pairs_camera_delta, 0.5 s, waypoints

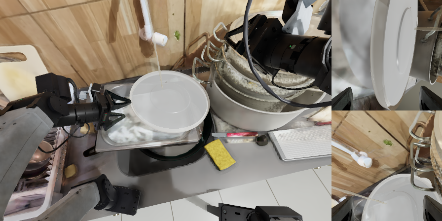R 170 -154 342, -38 -50 78, 80 25 54, 69. L -139 -4 484, 73 -10 67, 44 -68 -58, 67. Camera 716, -9 -51 -86

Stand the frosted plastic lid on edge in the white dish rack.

R: position x=+16 y=+10 z=+0 rotation rx=-2.9 ry=+2.7 rz=+1.8 grip=+1 | L: position x=+2 y=+1 z=-1 rotation rx=-0.5 ry=+1.2 rz=-0.8 grip=-1
